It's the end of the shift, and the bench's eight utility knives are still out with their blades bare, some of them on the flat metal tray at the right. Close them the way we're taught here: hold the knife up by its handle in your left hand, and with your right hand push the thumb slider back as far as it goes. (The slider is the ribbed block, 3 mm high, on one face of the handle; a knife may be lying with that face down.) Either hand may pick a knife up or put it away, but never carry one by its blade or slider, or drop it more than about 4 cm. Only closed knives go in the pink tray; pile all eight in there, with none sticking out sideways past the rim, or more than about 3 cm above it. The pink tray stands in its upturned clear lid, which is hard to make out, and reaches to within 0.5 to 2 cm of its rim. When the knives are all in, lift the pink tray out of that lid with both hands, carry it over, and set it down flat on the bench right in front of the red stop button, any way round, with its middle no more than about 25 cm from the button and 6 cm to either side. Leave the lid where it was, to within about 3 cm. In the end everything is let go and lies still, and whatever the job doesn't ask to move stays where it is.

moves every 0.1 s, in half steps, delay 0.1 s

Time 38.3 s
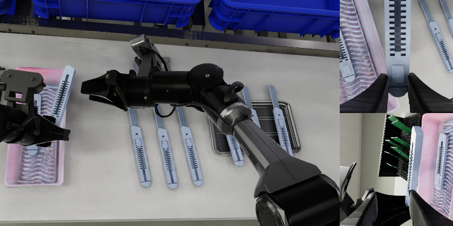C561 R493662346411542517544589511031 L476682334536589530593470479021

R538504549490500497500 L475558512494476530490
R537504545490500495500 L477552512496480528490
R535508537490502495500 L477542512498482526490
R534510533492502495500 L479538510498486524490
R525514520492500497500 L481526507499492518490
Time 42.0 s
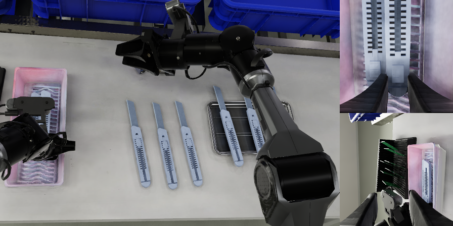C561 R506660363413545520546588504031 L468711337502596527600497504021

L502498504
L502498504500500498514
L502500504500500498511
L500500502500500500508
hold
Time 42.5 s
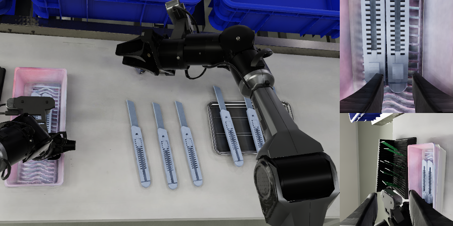C561 R506659363413545520546588504031 L469711337503596528600496504031

hold
hold
L500470502
L500440500
L508412499
L519396493500498498500
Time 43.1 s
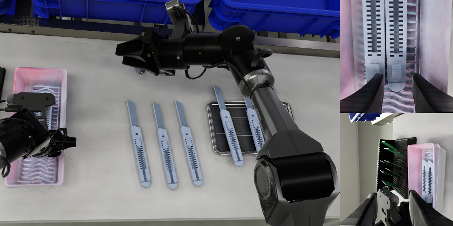C561 R506659363413545520546588504031 L469705338503596528600496504031

L545426489500496498500
L567462485500496498500
L581490484500494496506
L583502486502492498506
L581504490502492498507
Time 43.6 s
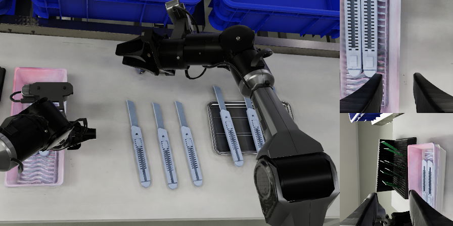C561 R506659363413545520546588504031 L483696337505596529600493507036

L579502492502492498500
L579500492502492498505
L579498492502492500500
L575496492504492500500
L573496492504492500500
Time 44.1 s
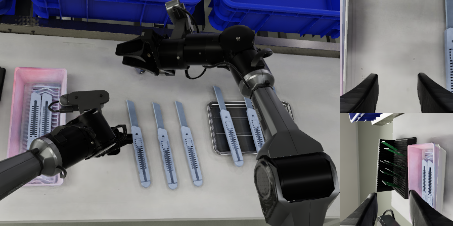C561 R506659363413545520546588504031 L499698336506595529599491511042

L563494493504494500500
L557492492504494500500
L549490494504494500506
L542486495504494500506
L524484498
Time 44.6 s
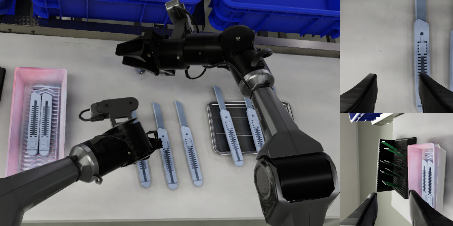C561 R506659363413545520546588504031 L513700334506595530598489515047

L520484498
L518484497
L514482497504498500500
L514482497
L512480499
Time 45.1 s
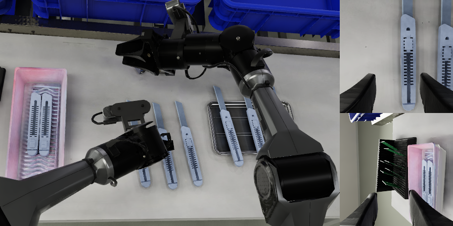C561 R506659363413545520546588504031 L518701334506595530598489516047

L512480499506498500500
L506480498
L508478499
L510478499
L508478499504498500500
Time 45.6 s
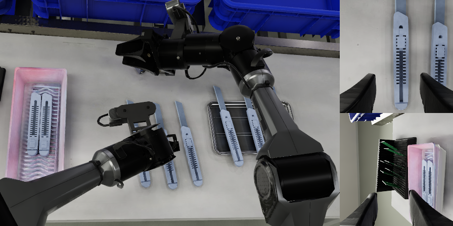C561 R506659363413545520546588504031 L521701334506595531598488517047

L504478500
L498478500
L496476500
L496476500
L496476500
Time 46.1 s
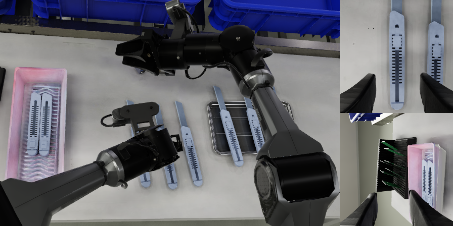C561 R506659363413545520546588504031 L522701334506595531598488517047

L496478500
L498480502
L498484502
L498492500
hold
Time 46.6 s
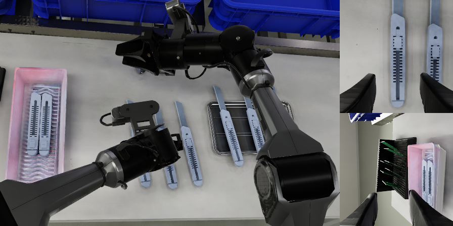C561 R506659363413545520546588504031 L522698334505594532598488518047

hold
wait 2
L505516488498500504500
L510528475496500506500
L513544461493500508500
L516560453491500509500
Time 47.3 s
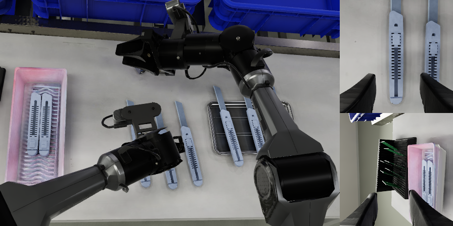C561 R506659363413545520547588504031 L523699332505594532598489518047

L514570451491500511495
L514576453491500511495
L508580469493500508495
L503586482496500506500
L500562494
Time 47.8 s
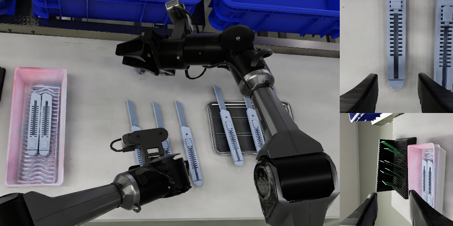C561 R506659363413545520547588504031 L526713323500596528598495518042

L498538498
L498518500
L496512500
L496512500
L496512498
L496510498
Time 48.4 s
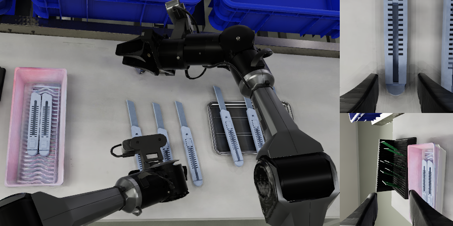C561 R506659363413545520547588504031 L526716323500596528598495517041

L496508500
L498506500
hold
L498500500500500500460
L500500500500500500460
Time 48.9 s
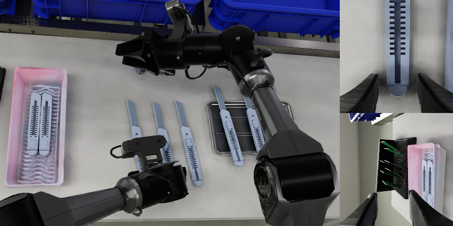C561 R506659363413545520547588504031 L526718323499596527598496518034

L500498502500500500474
L500498502500500500480
L500500502500500500480
L500500500500500500480
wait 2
L498470502
L494440504500502498490
L494438502
L477430510507510488490
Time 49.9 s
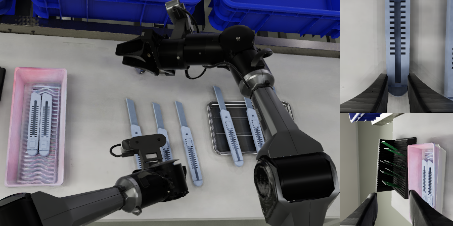C561 R506659363413545520547588504031 L525713323499596527599496517021

L458432519511520483490
L460450519511518483490
L460450527516524479490
L456450529518528477490
L468460524514524481490
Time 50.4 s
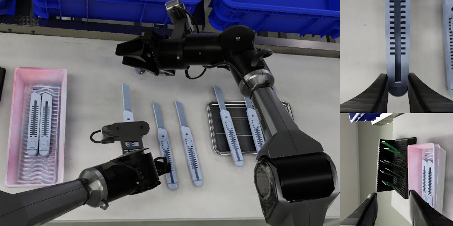C561 R506659363413545520547588504031 L516704325511594532599487507021

L468456528516526479490
L462452527516528475490
L472462520514524479490
R498510496502498498500 L472458524516524475490
R496522494504496496500 L470452526516526473490
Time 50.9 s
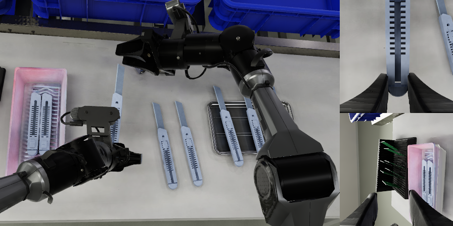C561 R506659363413545520547588504031 L505695329526589536596476489021

R496522494504496496500 L480458523514524475490
R495526492504496494500 L476454528516522475490
R494524494502496494500 L478454528518522473490
R494524494502498496500 L477456532518520475490
R494522494502498496500 L481456533518516475490
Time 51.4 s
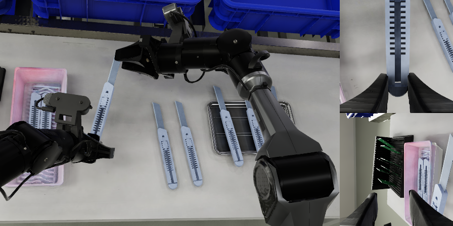C561 R505663361413546518548587507031 L495688331545583534588465469021

R496522496 L486460531516512477490
R496516498502498496500 L488466531514508481490
R498514498 L490472527511506483490
R496512498 L494478522507502485490
R498514498 L494482520505502486490
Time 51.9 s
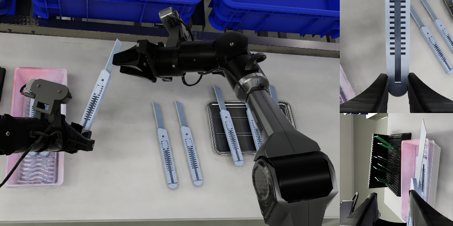C561 R505664361414547518549587509031 L490682334556576535581460457021

R498514498 L497482518505500486490
R498514498 L501486516503498488490
R496518496502498496500 L505488512501496490490
R496522494504498496500 L509492511499494492490
R496520494 L509492511499494492490
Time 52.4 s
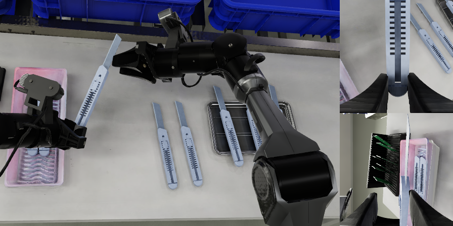C561 R505666360414548518550586509031 L488681335558574534579459454021

R498514496 L509492513499492490490
R498506498 L509492513499494492490
R496504498 L509494511501494492490
R498504498 L505496510500494494490
R498504498 L503498508
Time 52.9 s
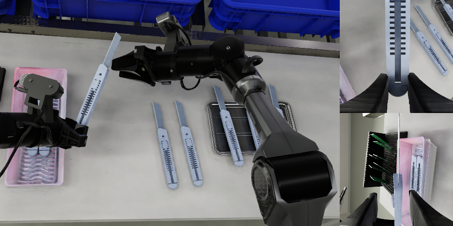C561 R504668360415549518551585510031 L489679335560572536578456456021

L502502506
L500502502
L500502502
hold
hold
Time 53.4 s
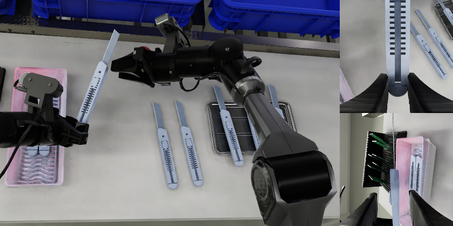C561 R504668360415549518551585511031 L489680336560571536579456457021

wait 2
R483518513
R464538527498498500500
R463542531
R454544531
R446538530
R466524521
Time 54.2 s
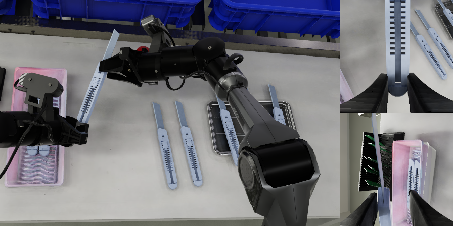C561 R497675364414549516551585510031 L489680336560571536579456457021

R495514512
R516508503
R528506500
R524504500
R520500500
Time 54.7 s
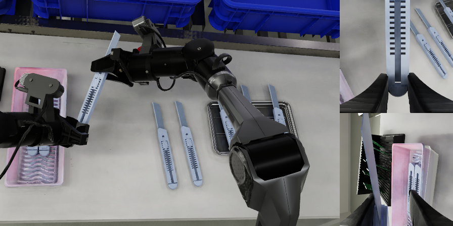C561 R495678364414548516550586510031 L490680336560572535578456456021

R510506479 L498496502
R503512458 L498496502
R494518441 L498496504
R485522433 L498496506
R479526428 L498496506
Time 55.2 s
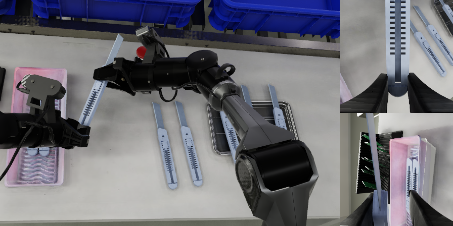C561 R495680358415548519551586509031 L490680335560572535578456456021

R480526426 L498494504
R478528422498494498500 L500494504
R476528420498492498500 L500494504
R476530420498490498500 L500494504
R476532418498490498500 L500496502
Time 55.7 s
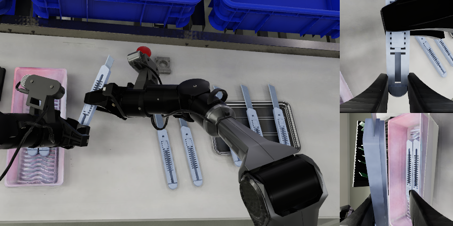C561 R492683347415549521551586508031 L490680335560572535578456457021

R483524438498490498500 L500496502
R489520459498490498500
R494514475498488498500
R497512482498488498500
R497512482498488498500
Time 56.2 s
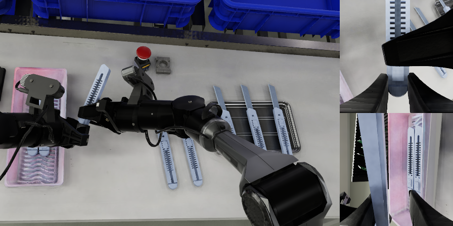C561 R490685341415548522551586508031 L490680336560572535579456457021

R497510482498488498500
R496498480498488498500
R496486480498488498500
R510476471498488498500
R525470460498488498500 L500504498
R536470471498486500500 L500508496
R545474489496488500500 L500512494
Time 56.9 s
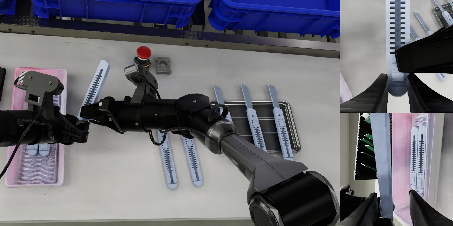C561 R492680339415549522551585509031 L489678337560571538579456457021

R560486507495490492500 L491522489493496510490
R567492511495490482500 L477530490491488515490
R568510499496490468500 L463540491488480523490
R565530485495490458500 L452546492488474527490
R564544477494492451506 L448548492488472531490
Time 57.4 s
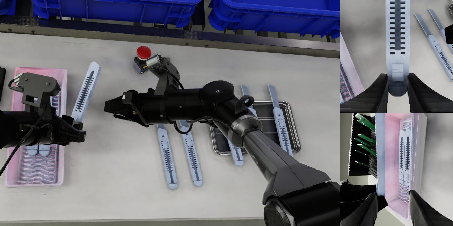C561 R505677341422559519562578511031 L484683337549578539587463467021

R566550479494492447506 L446548494488470531490
R567550483494494445506 L448544494490472531490
R567550485496496446500 L450546494490476529490
R569552485496496444505 L454544496490480527490
R571552487498496444500 L460540499492482525490
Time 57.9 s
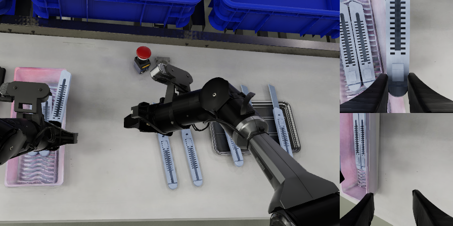C561 R516684337442580515582557511039 L475690337527588540596476487021

R573550492498496446500 L464536499492484525490
R573548496500496446500 L466534499494486526490
R568544497502498450505 L466530499494490524490
R564540501504498452505 L468530498494492522490
R550532504503498464500 L476524498497496518490
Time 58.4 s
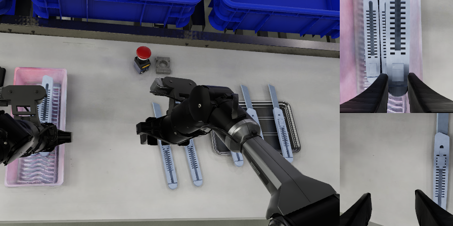C561 R527691332471595511595527513045 L469695337511592538599487502021

R548530504502498468500 L478522498497498518490
R546532504500498470500 L476520498497498518490
R542530505502498472500 L478520496497498518490
R542530507502498472500 L480516496497500514490
R540530507502496472500 L484514497499504514490
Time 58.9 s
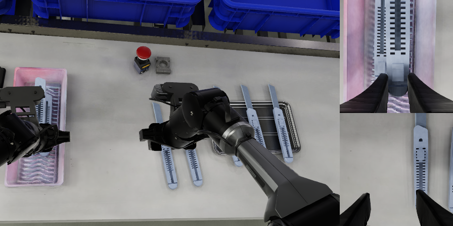C561 R531693331483598511598516513046 L467697337506593537599491507021

R540528507500496472500 L486512499499506512490
R536528507500496476500 L486512497499504512490
R538528507500496476500 L486512497499506512490
R537528509502496476500 L488512497497504510490
R537530509502496476500 L490510497497502508490
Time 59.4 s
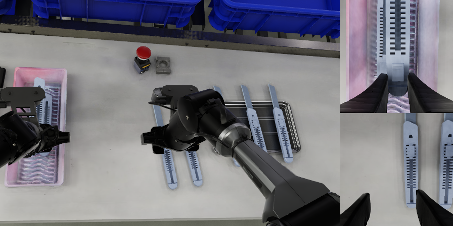C561 R533694330489599511599510514046 L467697337504593537600494505021

R535528509502496478500 L494506496
R531524510501496482500 L496502498
R527522512501496484500
R525520514501496484500
R525520514501496484500
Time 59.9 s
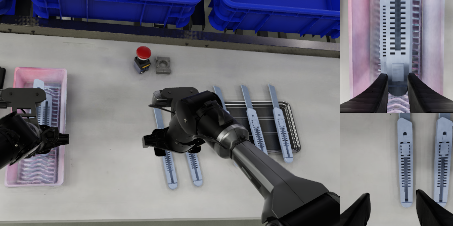C561 R534695329492599510599506514046 L466698337502593536600497504021

R525520514501496484500
R521514512503498486500
R515506511503498490500
R509502509502498494500
R504500506
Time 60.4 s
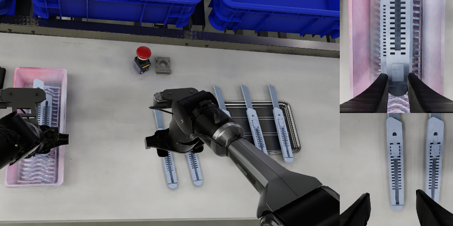C561 R537698330499600510599500515046 L466698337502593536600497504021

R500498504
hold
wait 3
R499514510
R499528518
R498544530 L500520500
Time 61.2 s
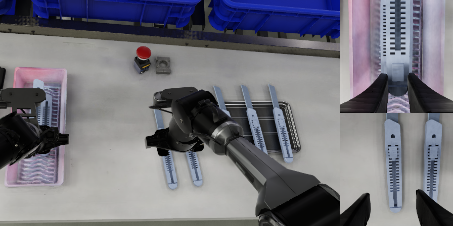C561 R537699331500600510599499515046 L466699337502593536600497504021

R497554538 L500540500
R499560538504500502496 L502562500
R499562536 L504576502
R500564526504500502495 L504552504
R501566516 L506524504
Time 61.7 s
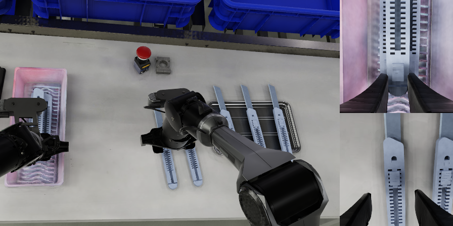C561 R536713338499599510599499515042 L465710336500594535600498505021

R503544508 L504504506
R506520502 L502500504
R506502500
R506500500
R506500500 L502500502500500498514
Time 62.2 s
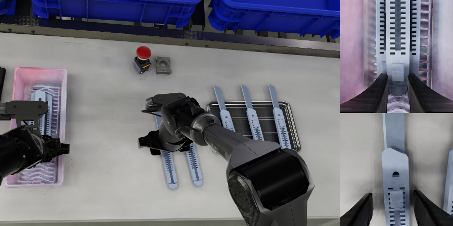C561 R535718339499599510599499515041 L466710336501593536600497505021

R506500500 L500502500500500498511
R506500500 L500502500500500500509
R506500500
R504502498
hold
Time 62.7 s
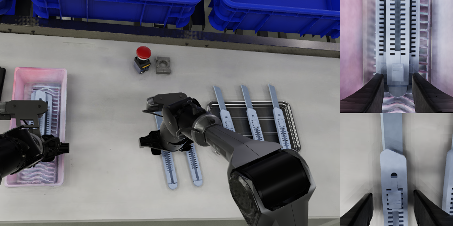C561 R536718339499599512599500515040 L466710337502593536600496505031

L500472498
L500442498
L524426500504512502500
L550422504510522505500
L548444502508520505500
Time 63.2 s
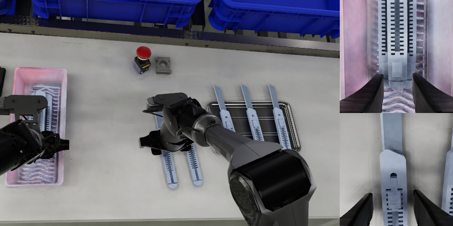C561 R536718339499599512599500515040 L468702337502593537600498500031

R502500498498500500460 L556454502510522507505
R502500498498500500460 L560456503511526509505
R496500498498500500474 L574452506513532511505
R494500498498500500477 L578452506515536511500
R496470498500502502478 L574456506513534511500
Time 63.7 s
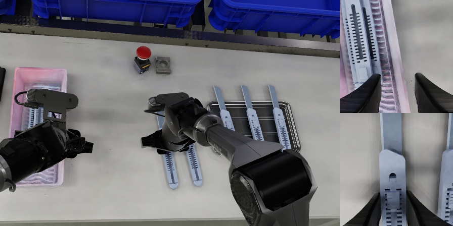C561 R537718339499599512599499515023 L482694336505590542598503482037

R496440500500504502478 L568460505513532511500
R496432502 L552468506511524511500
R495426518503520508490 L556464506513526511505
R496430528507534515490 L564458505513530511505
R499434536506546521490 L576452506515534511505
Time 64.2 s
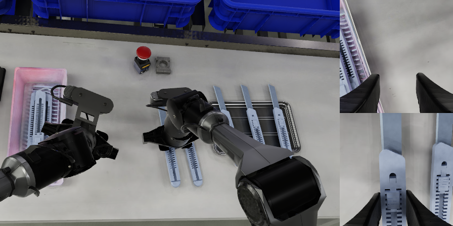C561 R537710339499599510599500511023 L494690336507588546594509467040

R501434536508550523490 L578448506517536511500
R499436538508550523490 L576450506517536511500
R499434538508550521490 L572448508517534511500
R499434538508550521490 L566450507515530511500
R499432538508550523490 L560452507515528509500
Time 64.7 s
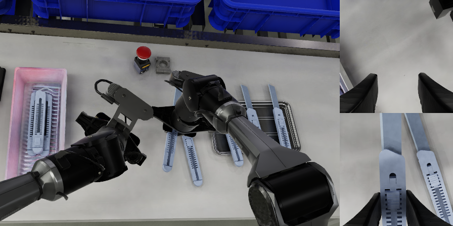C561 R538701345491599514597512479023 L510684335513585550583519447043

R499432538508550523490 L554454506515524507505
R497430540510550523490 L548454506513524507505
R497430540510548523490 L544454505514520505500
R497432536510546523490 L536456505512518503500
R498442530509536519490 L528462504510512501500
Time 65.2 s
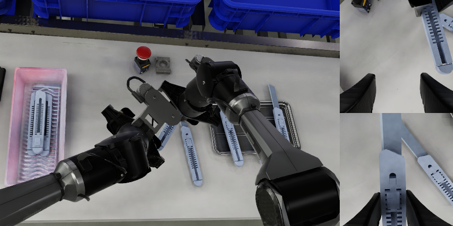C561 R539692351486597521581524447023 L521680335516584553572527436047

R498446528509530515490 L522464504510510501500
R496450526509526513490 L518464503508508499500
R496452524511524513490 L518464503508508499500
R496454524511522513490 L516462505508508499500
R496454524511520513490 L516464503508508499500
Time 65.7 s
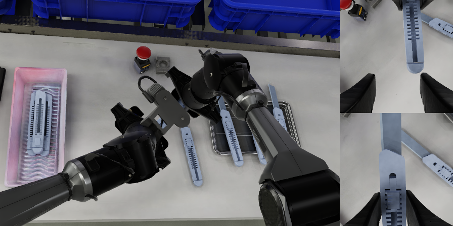C561 R540688354485596524570528434023 L523679335516583553569529433047

R494458522511514511490 L518464501508508497500
R495462518509508509490 L520462502508510497500
R495466516510504507490 L520462502508508497500
R495468514510504505490 L516462501508506497500
R493470513510504505490 L512466501506504496500
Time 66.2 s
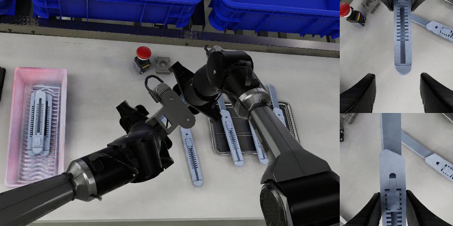C561 R540686355484595526566530431023 L525679335517583554566531431047

R493470513510504505490 L508466501506504496500
R495474512508502505490 L508466503506504494500
R495482508506500502490 L508466501506504494500
R498492504 L508466501506504494500
L508468501506502494500
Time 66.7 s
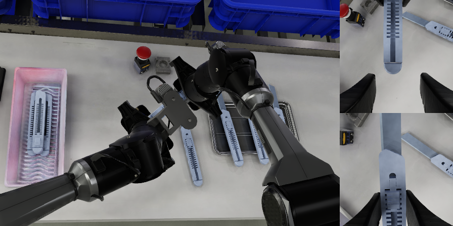C561 R539683356483594529565533432023 L526678335517583554565531431047

L506472502506502494500
L502480502
L500488504
L502496502
hold
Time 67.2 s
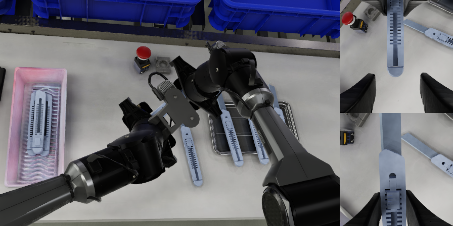C561 R539683356482594529565533432023 L526674335519581556565532431047

hold
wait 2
L498504500
hold
L501516512498500502500
L504528524496498504500
